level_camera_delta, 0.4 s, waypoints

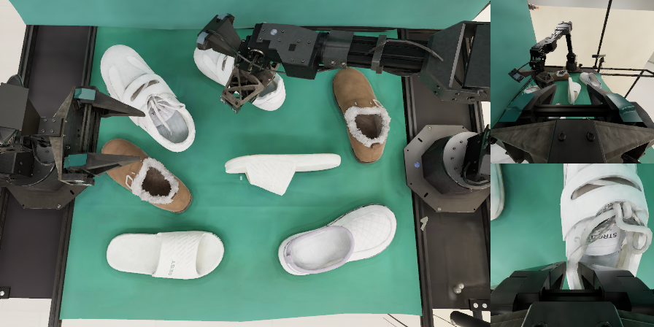R 11 672 304, -8 100 4, 63 2 77, 14. L -175 492 150, 100 6 -2, -1 -4 -100, 69. Camera 767, 0 98 21, 100 0 0

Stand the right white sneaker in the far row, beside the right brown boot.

R536495518499441495486 L500500500
